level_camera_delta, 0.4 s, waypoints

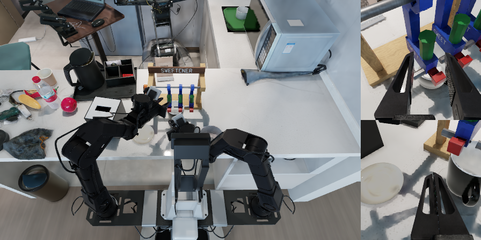R -35 769 490, -53 27 80, 83 0 55, 0. L -62 706 562, 50 35 79, 85 0 -53, 31. Camera 904, 1 84 55, 100 -1 0

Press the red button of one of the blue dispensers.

R500504506501500500500 L501506504498500501499
